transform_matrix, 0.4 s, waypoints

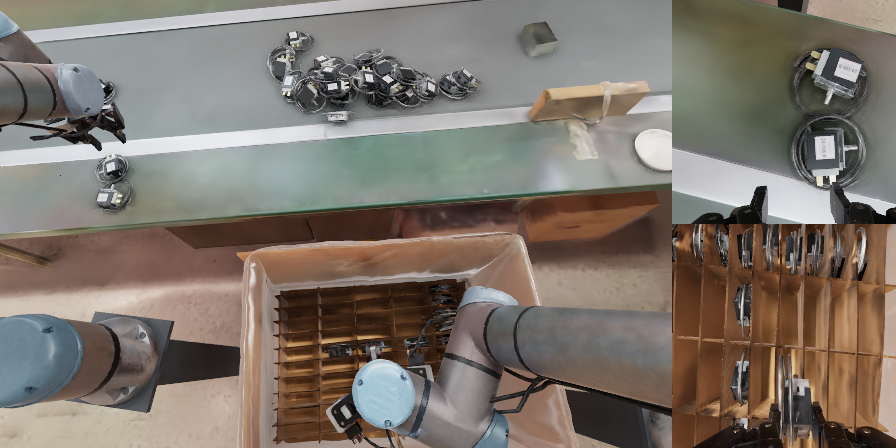R 18 14 -57, 0 -1 -100, -97 -23 0, 27. L 461 678 70, -1 0 -100, -43 90 0, 52. Camera 50 52 737, 35 10 -93, 12 -99 -6
right matrix: 0.228 -0.974 0.003 0.018 -0.974 -0.228 -0.010 0.014 0.010 -0.001 -1.000 -0.057; gripper: 0.027
left matrix: -0.902 -0.432 -0.005 0.461 -0.432 0.902 -0.002 0.678 0.005 0.001 -1.000 0.070; gripper: 0.052

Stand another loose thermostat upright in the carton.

right matrix: 0.228 -0.974 0.006 0.024 -0.974 -0.228 -0.009 0.016 0.010 -0.004 -1.000 -0.070; gripper: 0.000
left matrix: -0.898 -0.441 -0.005 0.448 -0.441 0.898 -0.002 0.688 0.005 0.001 -1.000 0.063
